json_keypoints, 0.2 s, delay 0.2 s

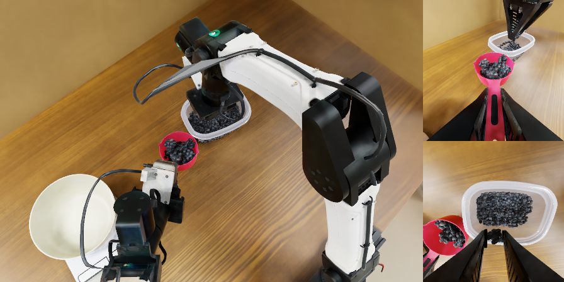R 419 -295 104, 12 -1 -99, -23 -97 -2, 20. L 374 -132 81, 51 -72 -47, -82 -58 0, 19. Camera 145 -44 745, 32 -29 -90, -68 -74 0
{"right": {"points": [405.0, -294.4, 223.5, 423.5, -275.7, 104.7, 414.4, -315.0, 103.9]}, "left": {"points": [312.7, -45.2, 136.5, 358.4, -142.9, 80.5, 389.9, -120.6, 80.5]}}

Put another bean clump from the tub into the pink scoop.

{"right": {"points": [401.3, -287.9, 234.3, 423.5, -271.2, 115.9, 414.3, -308.9, 115.2]}, "left": {"points": [312.7, -45.2, 136.5, 366.0, -137.6, 80.6, 382.3, -126.0, 80.7]}}
